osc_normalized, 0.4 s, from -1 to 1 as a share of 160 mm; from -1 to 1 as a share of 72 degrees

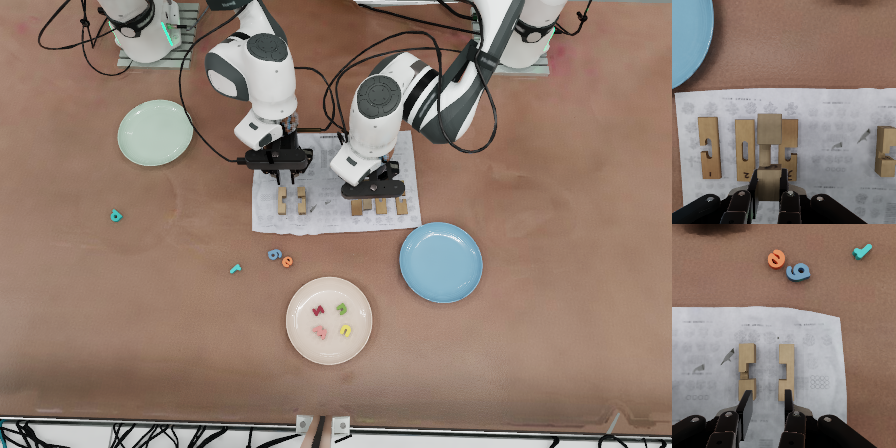R 450 -100 94, 28 0 -96, 3 -100 1, 31. L 472 90 120, 0 1 -100, 5 -100 -1, 20. Camera 876 25 1043, -31 0 -95, -1 100 0

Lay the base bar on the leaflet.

[-0.007, -0.524, 0.204, 0.000, 0.000, 0.000, 0.31, -0.150, -0.413, -0.332, 0.003, -0.022, 0.006, 1.00]
